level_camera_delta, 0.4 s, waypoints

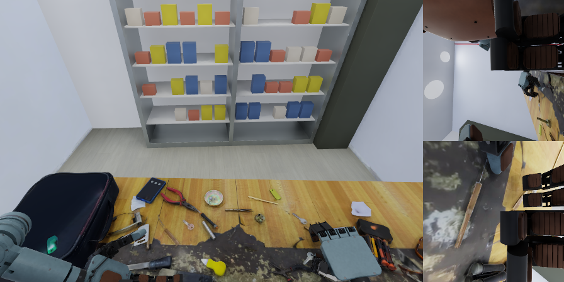R 331 647 298, 9 96 26, -30 28 -91, 35, tips -73 -75 107, -77 -119 114, -55 -132 113, -14 -81 61, 5 -92 52. L -130 477 193, 76 -61 22, 65 65 -39, 147, tips -82 47 121, -117 209 88, -93 223 82, -12 82 61, 8 92 53. Base. Camera 666, 0 61 79, 100 0 0

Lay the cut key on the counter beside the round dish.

R500503500500500500501t500500500m500501500r500500500l500500500 L500500500500500500500t500500500i500500500m500500500l500500500
